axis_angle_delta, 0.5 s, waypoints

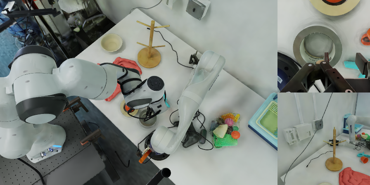R 532 -191 85, 0 0 -100, 80 59 0, 52. Camera 296 -400 1093, 22 30 -93, 81 -58 0

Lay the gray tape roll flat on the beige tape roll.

position: -0.3 0.0 -4.8; rotation: 0.10 0.99 -0.01 0.3; gripper: 5.2
